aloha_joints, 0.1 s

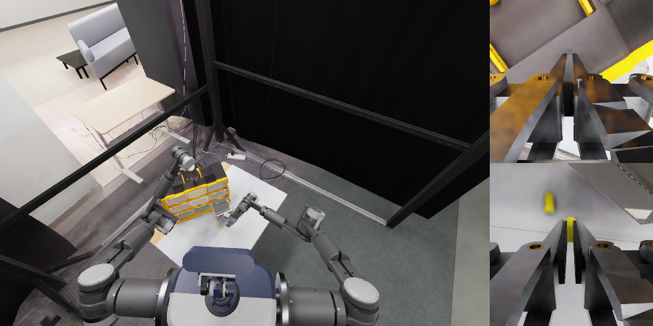R joints -36 98 20 -53 51 67 -9, 491 76 56, 15 31 -94, 91 -42 0, 5. L joints -143 -93 123 -88 -23 123 -35, 610 261 332, 21 -3 -98, -12 -99 0, 0. Camera -101 -67 1355, 65 4 -76, 5 -100 0
[-2.488, -1.631, 2.139, -1.542, -0.408, 2.140, -0.607, 0.00, -0.622, 1.715, 0.348, -0.933, 0.882, 1.168, -0.165, 0.07]

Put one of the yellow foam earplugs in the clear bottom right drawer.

[-2.488, -1.631, 2.139, -1.542, -0.408, 2.140, -0.607, 0.00, -0.625, 1.700, 0.377, -0.958, 0.868, 1.188, -0.170, 0.09]
